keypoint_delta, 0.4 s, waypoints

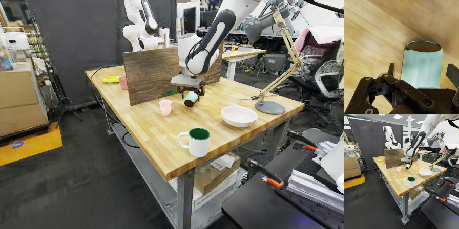R 96 403 890, 10 97 20, -91 1 41, 87. Camera 439, -1 49 87, 100 2 0

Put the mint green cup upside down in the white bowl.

R479526454543455586535455590
